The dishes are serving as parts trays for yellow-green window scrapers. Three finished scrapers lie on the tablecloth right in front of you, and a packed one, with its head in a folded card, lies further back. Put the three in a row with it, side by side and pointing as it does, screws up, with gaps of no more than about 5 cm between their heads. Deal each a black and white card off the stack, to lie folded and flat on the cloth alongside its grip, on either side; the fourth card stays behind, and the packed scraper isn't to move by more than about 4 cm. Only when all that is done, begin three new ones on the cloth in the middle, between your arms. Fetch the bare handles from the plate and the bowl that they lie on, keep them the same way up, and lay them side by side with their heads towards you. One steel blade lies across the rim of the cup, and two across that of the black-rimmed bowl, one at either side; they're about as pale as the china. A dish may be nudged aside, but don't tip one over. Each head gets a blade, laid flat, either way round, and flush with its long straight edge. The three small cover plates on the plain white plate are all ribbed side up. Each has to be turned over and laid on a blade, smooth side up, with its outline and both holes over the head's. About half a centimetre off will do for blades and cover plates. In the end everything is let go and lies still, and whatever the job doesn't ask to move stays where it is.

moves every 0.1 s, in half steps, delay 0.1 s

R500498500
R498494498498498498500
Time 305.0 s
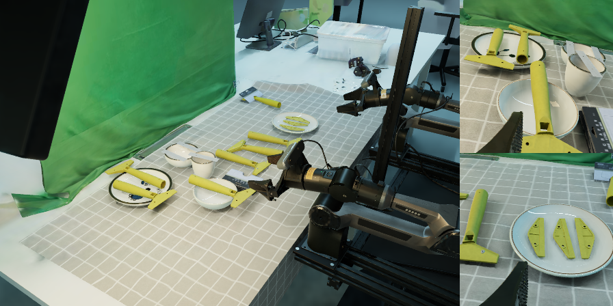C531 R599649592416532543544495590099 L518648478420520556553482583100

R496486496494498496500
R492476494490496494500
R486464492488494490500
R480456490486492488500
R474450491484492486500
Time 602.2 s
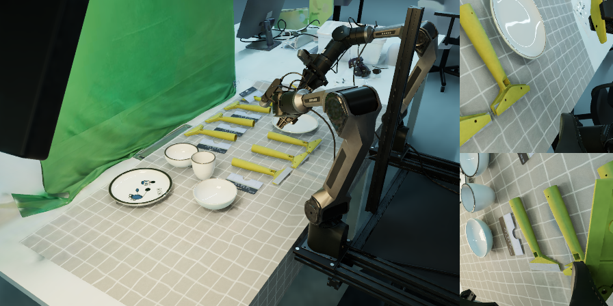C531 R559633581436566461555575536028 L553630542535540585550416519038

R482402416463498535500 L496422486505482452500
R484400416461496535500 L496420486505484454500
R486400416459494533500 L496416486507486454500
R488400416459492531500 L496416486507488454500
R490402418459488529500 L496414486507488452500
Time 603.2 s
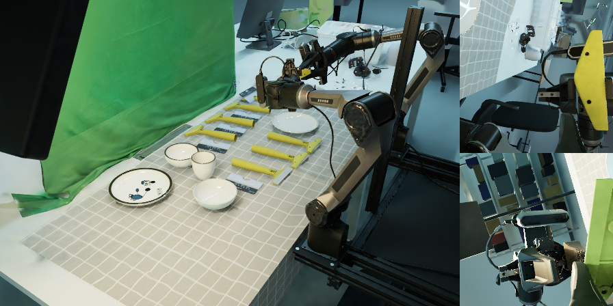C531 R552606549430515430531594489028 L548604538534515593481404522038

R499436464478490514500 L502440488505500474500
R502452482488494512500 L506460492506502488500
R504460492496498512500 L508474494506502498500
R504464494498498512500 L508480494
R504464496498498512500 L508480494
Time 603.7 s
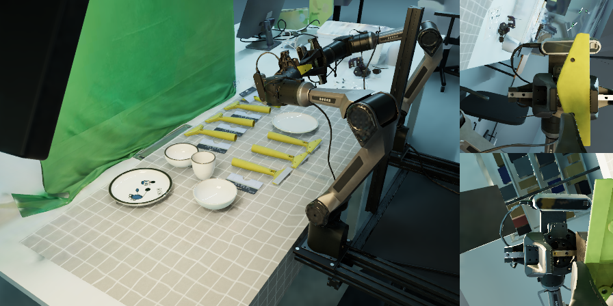C531 R552604546432509427531594483028 L548600537535511593472406521038

R504464498498498512500 L506482494
R504464498500498512500 L506482494
R506466498500498512500 L508482494
R506464496500498512500 L508482494
R506466496500498512500 L508482494
R506466496500498512500 L508482494
R506466498500498512500 L508482494
R506466498500498510500 L508484494
R506466498500498512500 L506486496
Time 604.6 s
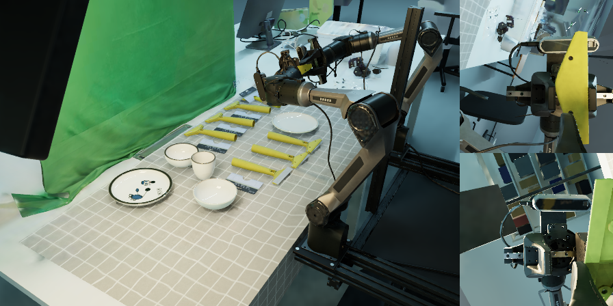C531 R551603546432509427531594483028 L548599536535510593473406520038

R506464496500498512500 L504490498
R506466496500498512500 L502490500
R506466496500498512500 L502492500
R506466498500498512500 L502492500
R506466498500498512500 L502492498
R506466498500498512500 L502492498
R506466496500498512500 L502492500
R506466496500498512500 L502492500
R506470496500498510500 L502494500
R504472498500498510500 L502494498
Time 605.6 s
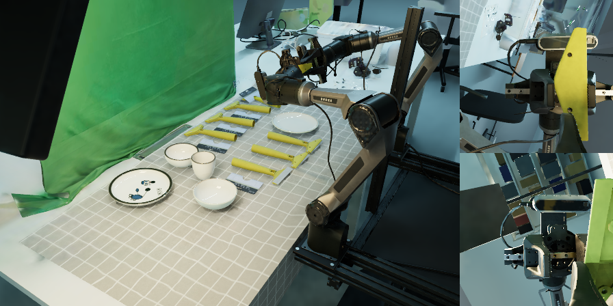C531 R551603546432508427530594483028 L548598536535509593473406520038

R504472498500498510500 L502494498
R506474498500500510500 L502494500
R504474498500500508500 L502494500
R504476498500500508500 L502494498
R504476498500500508500 L502494498
R504476498500500508500 L502494500
R504476500500500508500 L502494500
R504476500500500508500 L502494498
R504476498500500508500 L502494500
R504476498500500508500 L502494500
R504476498500500508500 L502494498
R504476500500500508500 L502494500
R504476500500500508500 L498498518502502500519
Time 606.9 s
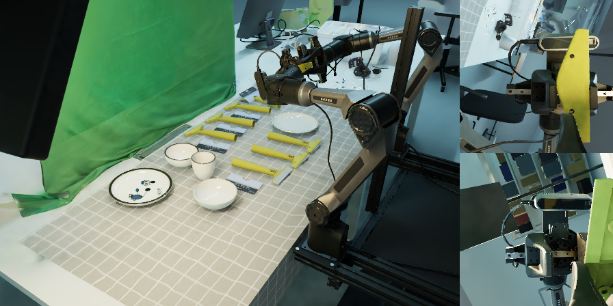C531 R551602546432508427530594483028 L548598536535509593473406520042

R504478498500500508500 L495502536502502502519
R504480498500500506500 L491508550504502502510
R504480500500500506500 L487512554
R504480498500500506500 L487512550
R504480498500500506500 L491508542502498504500
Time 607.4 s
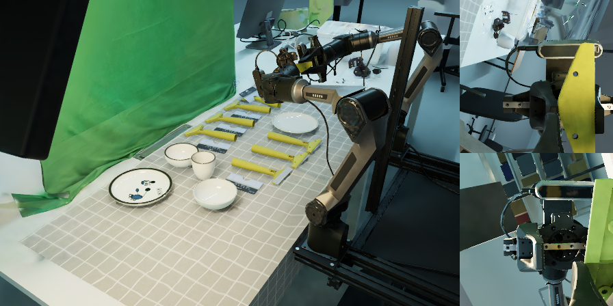C531 R551602546432508427529594483028 L548600545537508593473406519056

R504482498500500506500 L499506532
R504482500500500506500 L503504526
R504482500500500506500 L506502522
R506482498500500506500 L504502522
R506482498500500506500 L506500522
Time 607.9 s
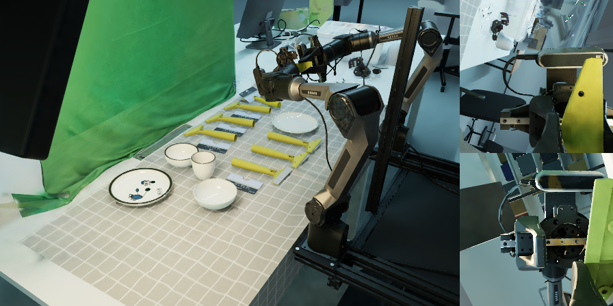C531 R551602546432508427529594483028 L549600549537507593473405518056

R504482500500500506500 L506500520
R504482498500500506500 L504502516
R504482498500500506500 L502502512
R504482498500500506500 L500500508
R504482500500500506500 L498500508
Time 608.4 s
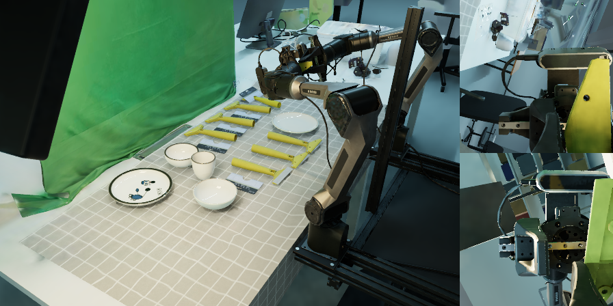C531 R551601546432507427529594483028 L551600550537508593473405518056

R504482500500500506500 L496502508
R504486500 L496502508
R504486498 L496502506
R504486498 L496502506
R504488500 L496502506
R504488500 L496502506
R504488500 L496502506
R504488498 L496502506
R504488498 L498502504
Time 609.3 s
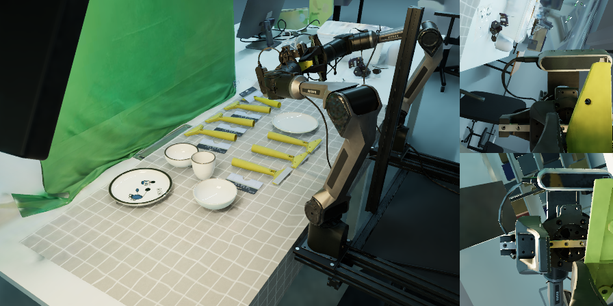C531 R551601546432507427528594483028 L550600551536508593474405518056

R504488500
R504488500
R504488500
R504488498
R504488498
R502490500
R502492500
R502492500
R502492500
R502492500
R502492500
R502492498
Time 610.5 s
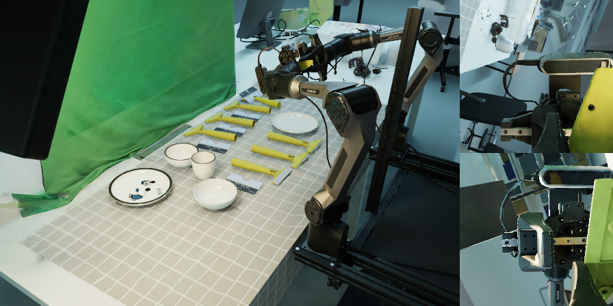C531 R552600546432506427527595483028 L550600551536508593474405518056

R502494498
hold
hold
hold
L500500500500500500465
L500500500500500500465
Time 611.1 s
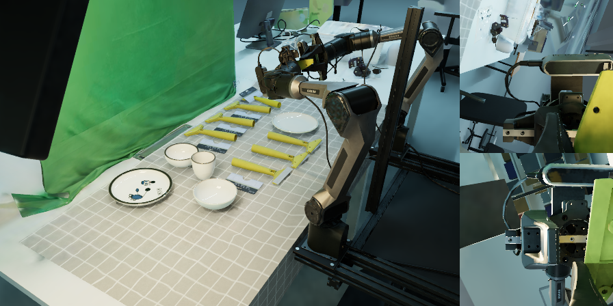C531 R552599545432506427527595483028 L550600551536508593474405518043

L500500500500500500479
L500500500500500500494
L500500500500500500494
L500500500500500500494
L500500500500500500504
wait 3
R500502500500500500514
R500502500500500500510
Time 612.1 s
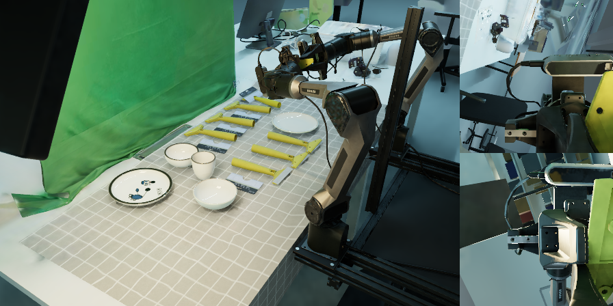C531 R552599546432505427526595483036 L550600551536508593475405518028

hold
hold
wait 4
R514500514502502500500
R527500527506502500500
R537506539518510504500 L488502490502498506500
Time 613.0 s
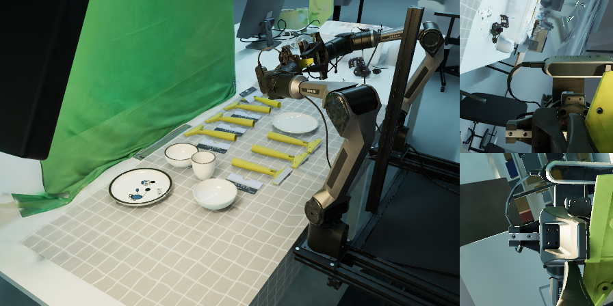C531 R553598547432505427525596483038 L550600551536508593475405518028

R539516547530518505500 L478504479502496512500
R537528551538524503500 L473512471505494526500
R533532555540526503500 L477520465503496540500
R529538559542528499500 L485530462501498548500
R525542565542532499500 L489536462501498552500
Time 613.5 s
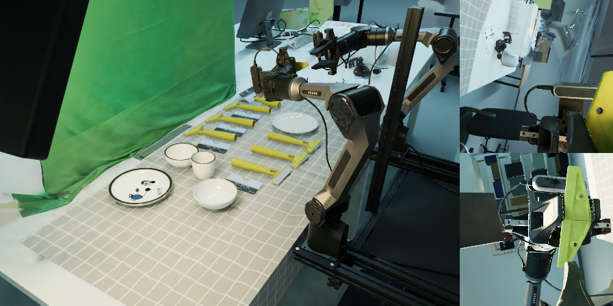C531 R562600556423517439519598503038 L544602547530512595491402515028

R524546569544532495500 L493544464499500552500
R522548572544532495500 L491548466497500554500
R522550574544532491500 L489552468495500554500
R524550575542532489500 L489554468495502554500
R524552579542532485500 L491556468493504552500
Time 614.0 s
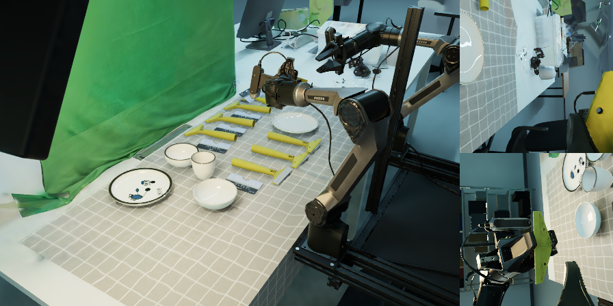C531 R569609570414536465526592530038 L543612541525523594529406516028

R526554583542530483500 L491558468491504552500
R526556585542528481500 L493558468491506552500
R528558585539526477500 L493558470491508550500
R519542564530520483500 L495542476493506536500
R521542566528518481500 L496542478493508534500
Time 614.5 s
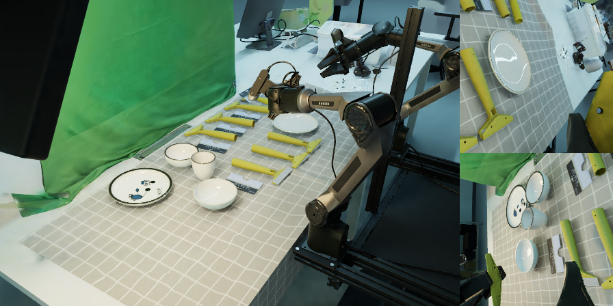C531 R574617582416552486541579546038 L542621537521534592555419518028

R524544573530518479500 L495546476491510538500
R521538564526514481500 L496542478493508532500
R524542567525514477500 L497544476491510532500
R526546573525512473500 L497548476491512536500
R522540568521512476500 L498542478493510532500
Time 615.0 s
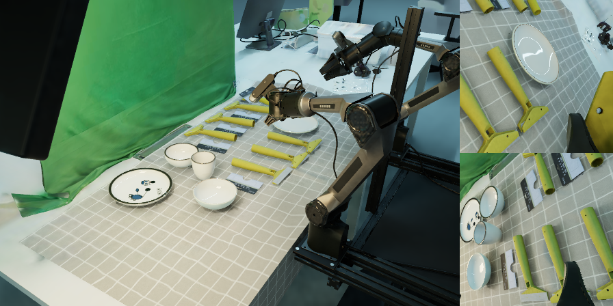C531 R579624592423564501554564555038 L542628533520543588573433516028

R524542573523510473500 L497546476491512532500
R526542579525508471500 L497548476491514534500
R522534574521508476500 L498542478491512530500
R524534577521506474500 L497546476491514532500
R526536581523504469500 L497550476489516532500
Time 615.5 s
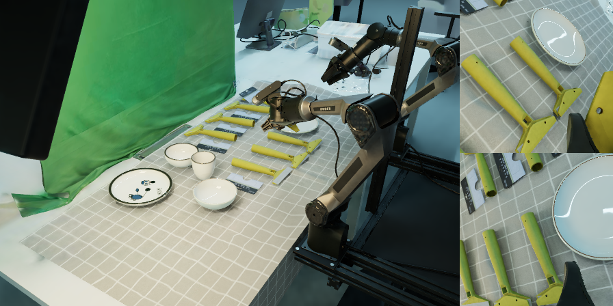C531 R585633602437577510566546560038 L541636530518551584586450511028

R522530574521502474500 L500544478489516528500
R524534575521500472500 L500546478489518528500
R526538581521498468500 L499552476487520530500
R522530572519498474500 L500550478489516526500
R526532575519498472500 L499552476487518526500
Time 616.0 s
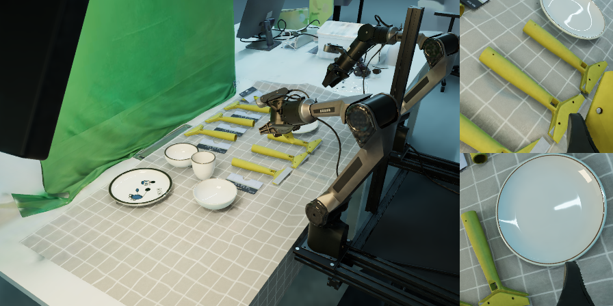C531 R590643614456588516572524565038 L541644527517559579595470502028

R528536579519496468500 L499556476487522528500
R522528570517496474500 L502550480487520524500
R522526568515494474500 L502554478487524526500
R522526568515492474500 L501560474485528528500
R513516554514496482500 L501566470483534532500
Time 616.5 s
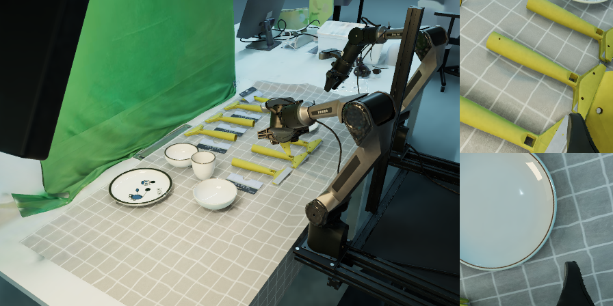C531 R594650624473594520571506570038 L540652524517567572599488489028

R507506540512498492500 L501568468481536532500
R501498526510500498500 L501568468481536532500
R496496522508502500500 L501566470481536530500
R496496520506502502500 L503550476486526520500
R496496520506502502500 L504544478486524516500
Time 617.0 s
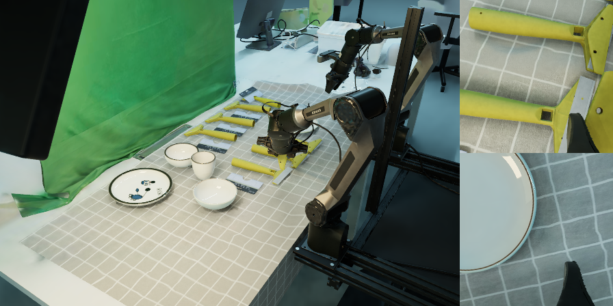C531 R595651626477595521570501572038 L540663519517577561594506466028

R496496520506502502500 L504542478488524514500
R496496520506502502500 L504542478488524514500
R496494520506502502500 L504536480490520510500
R496494520506502502500 L504530480490516508500
R496496518506504502500 L504528482490514508500
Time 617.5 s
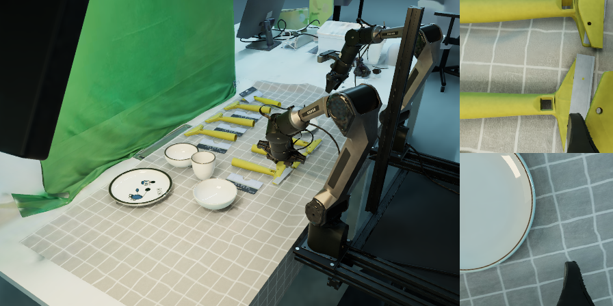C531 R596651627477595522569501572038 L540668517518581555588512453028

R496496518506504502500 L504530482490514508500
R496496518506504502500 L504530482490516506500
R496496518506502502500 L504530480490516506500
R494496518506502502500 L506524482492512506500
R496496518506504502500 L504518484494508504500
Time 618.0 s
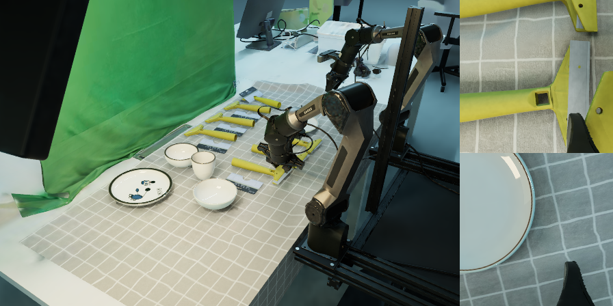C531 R596651627477595522569501572038 L540672516519584550582515445028

R496496518506504502500 L504514486494504502500
R494496518506504502500 L504512488
R494496518506502502500 L506512488
R496496518506502502500 L506512488
R496496518506502502500 L504512488
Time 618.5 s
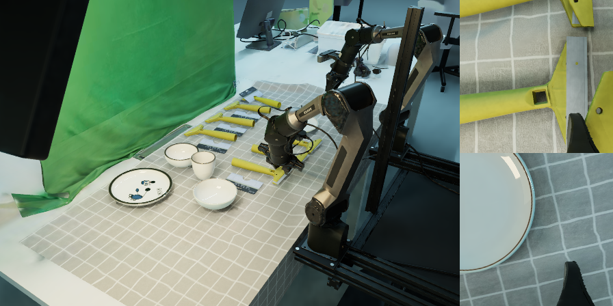C531 R596651627477595522569501572038 L540672516518585550581516443028

R496496518506504502500 L504512488
R496496518506504502500 L504512488
R496496518506504502500 L504512488
R494496518506502502500 L504510488
R496496518506502502500 L504508490
R496496514 L502506494
R498498514 L502504496
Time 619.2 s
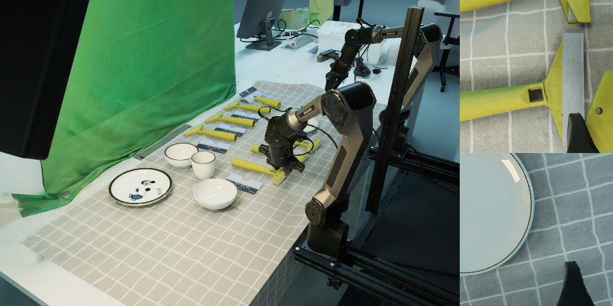C531 R595651627476595522570501572038 L540673515519585548581515443027

R498498512 L502504496
R498498512 L502504496
R498498512 L502504496
R498498512 L502504496
R498498512 L502504496
R498498510 L502502496
R500498508
R500498504
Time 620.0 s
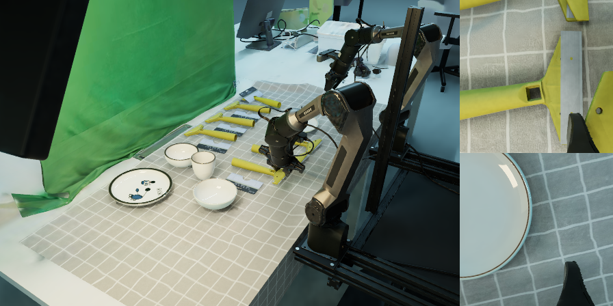C531 R595651629476594524570500572038 L540674514519586548581514443027

hold
hold
hold
L502500520500502500500
L505500540500504500500
L505500556
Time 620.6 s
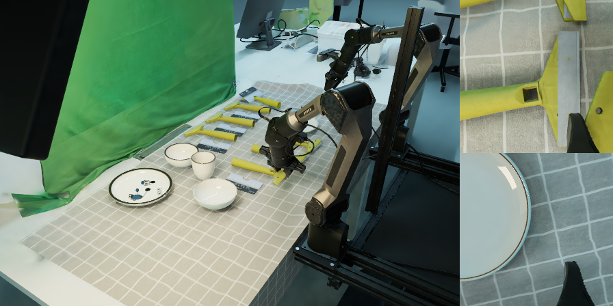C531 R595651629476594524570499572038 L541675516520586546580513442027

L501498558502504502500
L499500552
L499500544
L499504532
L498508522
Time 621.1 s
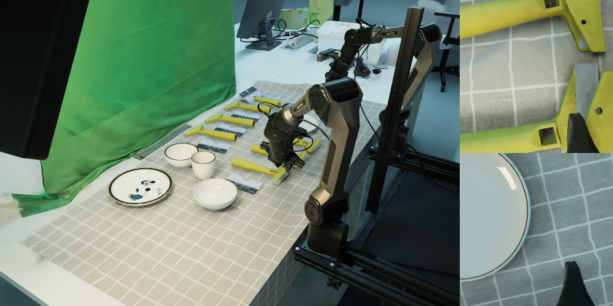C531 R595651629476594524570499571038 L542676524521587545579513440027

L496510516
L496510516
L498506512
L500508510
L502510506
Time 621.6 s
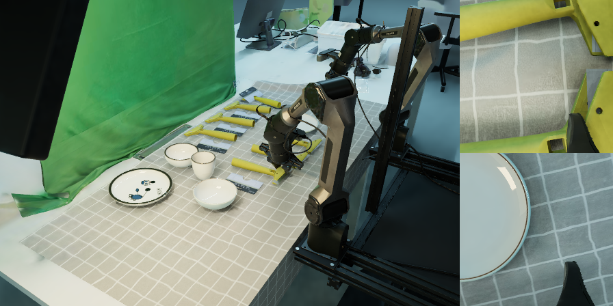C531 R595651629476594524570499571038 L542679526520586546579513441027

L502510504
L502506504
L502502504
L502500504
hold
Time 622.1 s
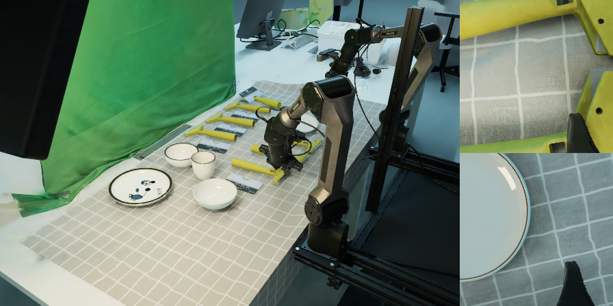C531 R595651629476594524570499571038 L541680526520586546579514441027

L502498504
L502498502
hold
hold
L500500502502502500514
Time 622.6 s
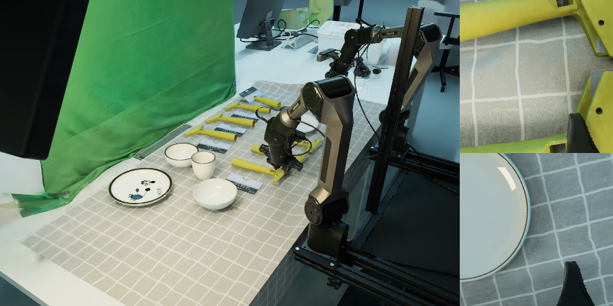C531 R595651629476594524570499571038 L542680526520586547579514441030

L500500502502502500511
L500500502500500500506
hold
hold
hold
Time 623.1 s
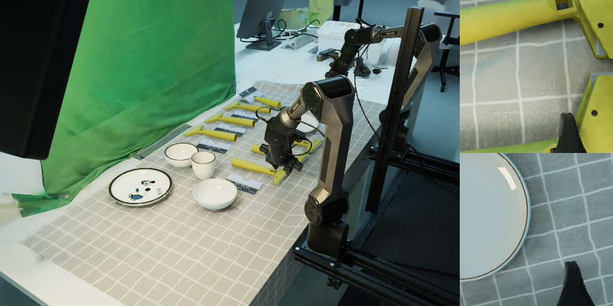C531 R595651629476594524570499571038 L542680526520586547579514440038

hold
hold
L500482500
L500464500
L514454508496498498500
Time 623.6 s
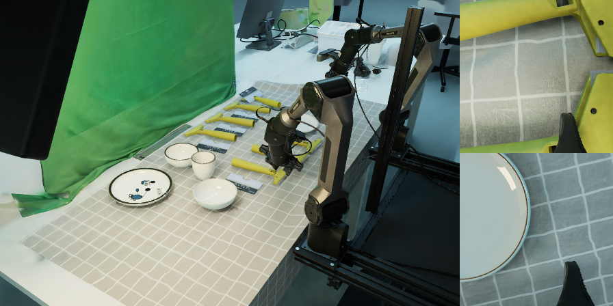C531 R595651629476594524570499571038 L542678526519587546580513441038

L528452513492496494500
L544462519486496492500
L550472519482498492500
L552480519480498496500
L546490517480500498500
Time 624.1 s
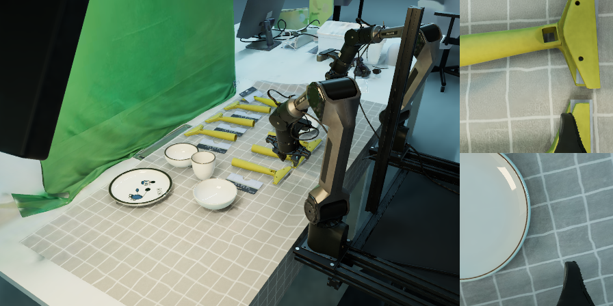C531 R595651629476594524570499571038 L549673530521590538581506441038

L538496513482498498500
L526496509488500500500
L522496507492500500500
L518496508492500502500
L518496508494500502500
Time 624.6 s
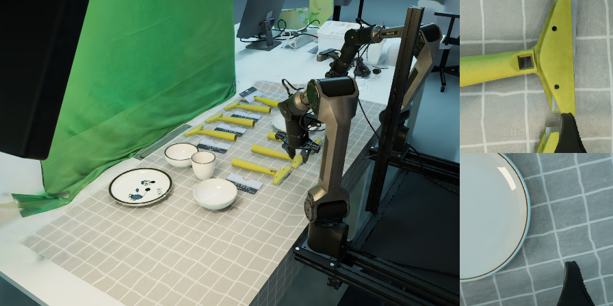C531 R595651629476594524570499571038 L556673532520593530581501442038

L516496508494500502500
L516496506494500502500
L516496508494500502500
L512496506
L506496504
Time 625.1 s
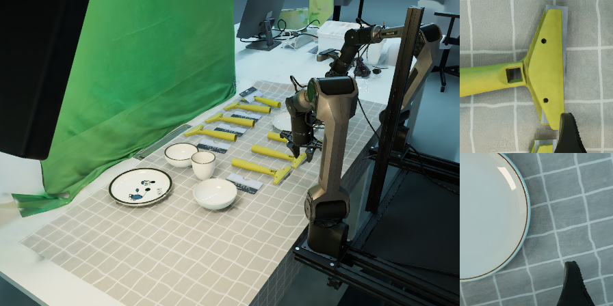C531 R595651629476594524570499571038 L559673533519595527581500442038

L502496502
L502494502
L502494502
L500496500
L500496500
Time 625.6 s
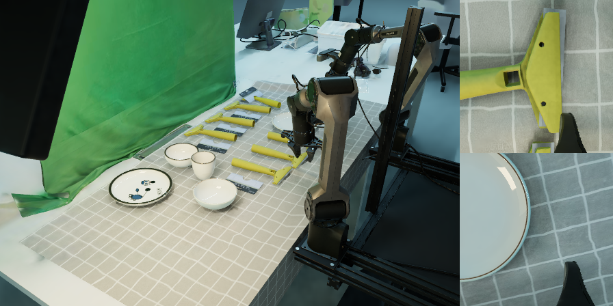C531 R595651629476594524570499571038 L559673533519595526581500442038

L500496500
L500496500
L500496500
L500496500
L500496502
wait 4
L486490486498494498500
L473480473498488496500
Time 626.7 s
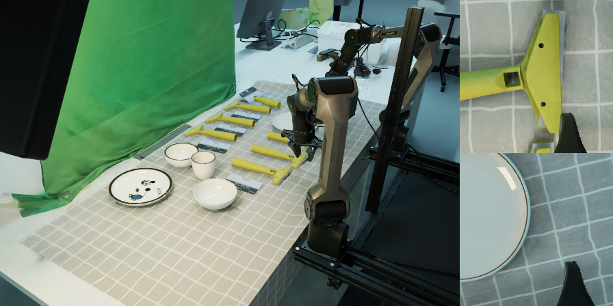C531 R595651629476594524570499571038 L559672533519595526582499442038

L459470455500478496500
L451464443502474496500
L449464437500470494500
L449464437502468494500
L449464435504466494500
